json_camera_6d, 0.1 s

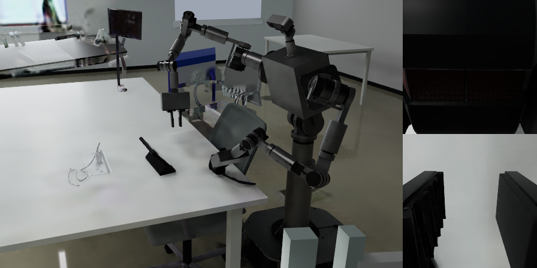R -127 -50 2204, 4 98 19, 96 -9 25, 30. L 78 139 1931, -34 35 87, 90 -15 41, 46. Camera 840, 0 -94 -34
{"right": {"position": [-0.127, -0.050, 2.204], "rotation": [-0.266, -0.174, 0.948, 0.963, -0.089, 0.253], "gripper": 0.030}, "left": {"position": [0.078, 0.139, 1.931], "rotation": [-0.278, -0.926, 0.257, 0.897, -0.154, 0.414], "gripper": 0.046}}

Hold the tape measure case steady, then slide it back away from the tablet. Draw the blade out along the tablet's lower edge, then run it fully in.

{"right": {"position": [-0.127, -0.050, 2.204], "rotation": [-0.266, -0.172, 0.948, 0.963, -0.090, 0.254], "gripper": 0.029}, "left": {"position": [0.091, 0.138, 1.935], "rotation": [-0.282, -0.925, 0.254, 0.893, -0.157, 0.421], "gripper": 0.035}}
